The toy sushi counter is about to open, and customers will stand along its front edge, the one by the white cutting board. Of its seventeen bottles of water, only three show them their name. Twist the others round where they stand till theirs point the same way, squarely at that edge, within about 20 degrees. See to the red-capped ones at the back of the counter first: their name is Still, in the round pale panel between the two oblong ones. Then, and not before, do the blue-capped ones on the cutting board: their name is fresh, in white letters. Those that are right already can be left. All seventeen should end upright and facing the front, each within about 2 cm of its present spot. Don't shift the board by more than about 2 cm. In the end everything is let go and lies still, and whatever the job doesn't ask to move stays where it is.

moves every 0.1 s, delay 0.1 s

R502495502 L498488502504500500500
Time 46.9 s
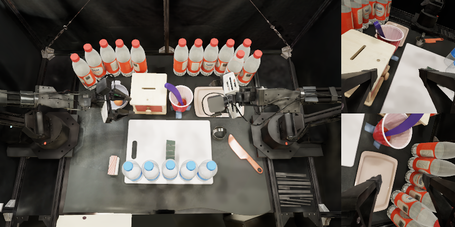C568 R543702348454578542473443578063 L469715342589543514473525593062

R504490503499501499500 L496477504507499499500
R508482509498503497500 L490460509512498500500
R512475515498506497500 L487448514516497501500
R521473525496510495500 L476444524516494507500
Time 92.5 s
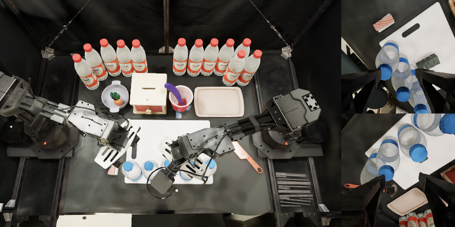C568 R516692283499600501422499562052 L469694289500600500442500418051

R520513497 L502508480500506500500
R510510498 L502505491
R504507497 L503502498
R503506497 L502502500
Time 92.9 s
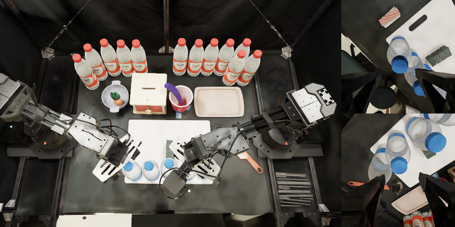C568 R522694283499600501422499563052 L469696282500600500437500422051

R503506497 L502502500
R503506497 L501502500
R502504497
R501503498
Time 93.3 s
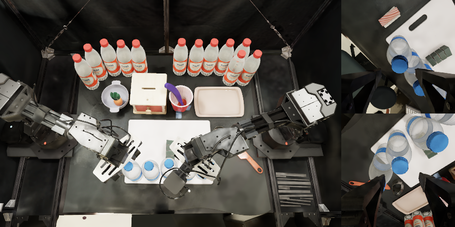C568 R522695283500600501422499563052 L470696282500600500437500422051

R500503499
R500503499
R500503500
R500502499
R500502499
hold
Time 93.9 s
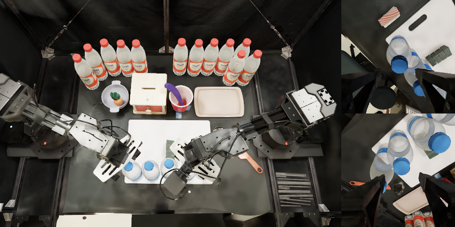C568 R523695283501600501422500563052 L470696282500600500437500423051

hold
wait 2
R500507500 L501506500
R500514499 L501513500
R500517500 L500519500
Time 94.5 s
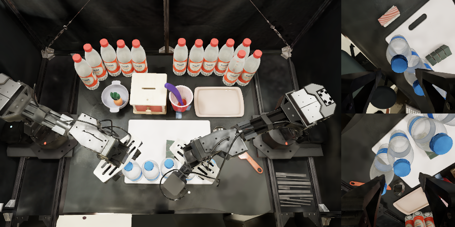C568 R523697283501600502422500563052 L470697282501600500437500423051

R500517499 L498522501
R501512499500500501494 L497519501501500502494
R501507500500500501494 L497514501501500502494
R500503500500500501485 L497510502501500502485
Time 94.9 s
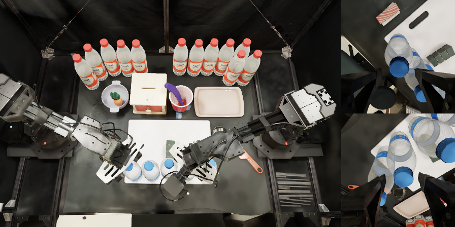C568 R523703282502600502422500563048 L471702282501600499437500423047

R500500501500500501488 L497507502501500502488
R500498501500500501481 L497506502501500501481
R500498501500500501486 L497506501501500501486
R498493500499495501492 L499501501501505502492
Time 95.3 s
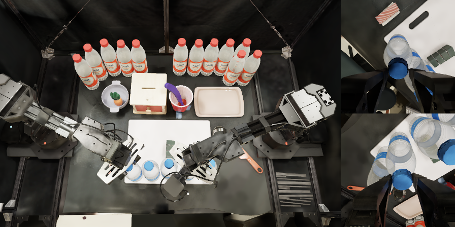C568 R523704282502600502422500563030 L471703282501600500437501423030

R497489499499489501493 L500496501501510502492
R497488499500476501493 L500496500501522501492
R497488498499466501490 L501495501500531500490
R496489499499455502490 L501495500500542500490
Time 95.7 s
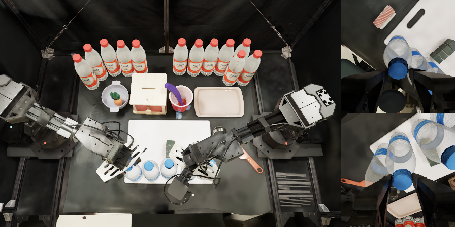C568 R523704282503600502411502546030 L471703282500600501422500437029

R497490498499448502490 L502495502500549500490
R498492498499451502490 L503496502499545499490
R499493499499456502490 L504497502499539499490
R499495500499469502490 L504500501499528499490
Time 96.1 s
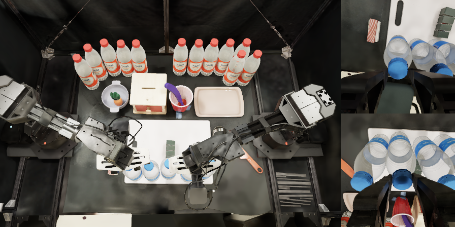C568 R523703282502600502401502486030 L471703282499600501400499491029

R499498501499480502490 L504504500499518499490
R500498501499490502490 L503504500499509499490
R500498501499495502490 L502506500500503499490
R500498501499498502514 L502505500500500500514
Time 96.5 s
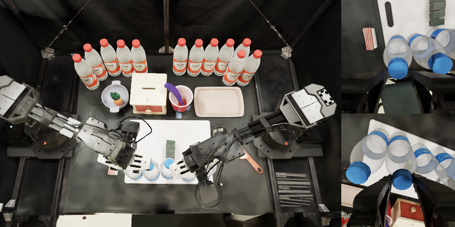C568 R523704282501600502407502464030 L471703282500600501401500513029

R499498501499499502512 L502505500500500500511
R500486501500499501519 L500493501500500500518
R501474500500499500511 L500481501500500500512
R506467503500499501508 L494473504500500500509
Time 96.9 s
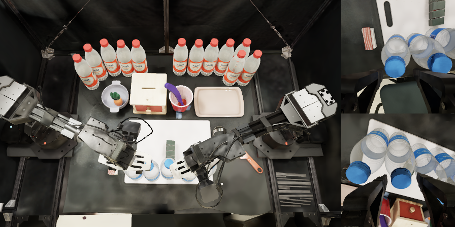C568 R523703283501600502407501463048 L472702282500600501401500513047

R512468506 L487471507
R523464510499499502506 L476466512499500499506
R531460514499499502505 L468461515499500498505
R531465514499499502505 L469465514499500498506
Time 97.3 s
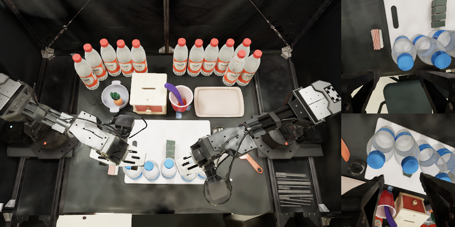C568 R528693285500600502407501463056 L466693284499600501401499513055

R526473512 L473474512
R515485507 L484486508
R507494503 L492494504
R502499502 L497499502
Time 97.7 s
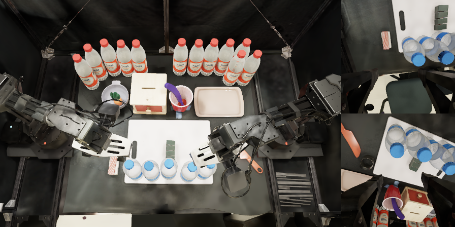C568 R536684288499600501407499463060 L459684288501600500401501513060

R502500501 L497500502
L498500501
hold
hold
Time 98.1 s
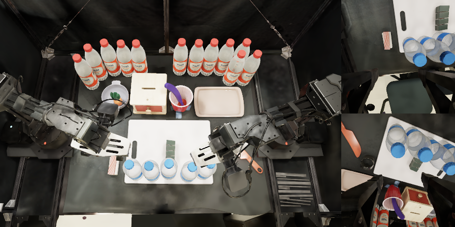C568 R536684288499600501407499463060 L459684288500600500401500513060

hold
hold
hold
hold
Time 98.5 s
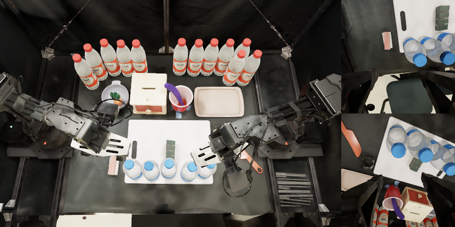C568 R536684288499600501407500462060 L458684288500600500401500513060

hold
hold
hold
hold
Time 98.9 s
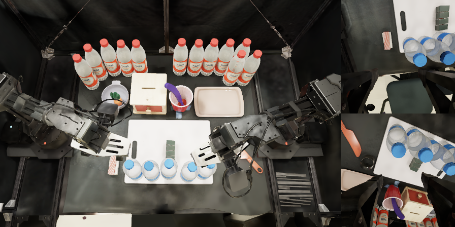C568 R536684288499600501407499462060 L458684288500600500401500513060

hold
hold
hold
hold
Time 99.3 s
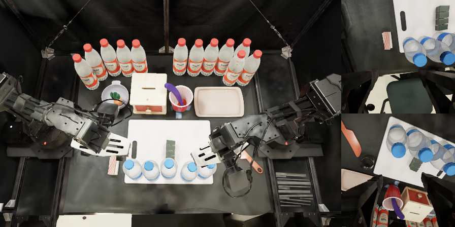C568 R536684288499600501407499462060 L458684288500600500401500513060

hold
hold
hold
hold
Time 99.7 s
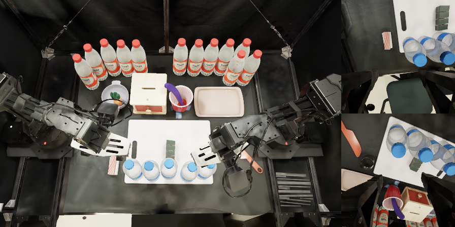C568 R536684288499600501407499462060 L458684288500600500401500513060

done
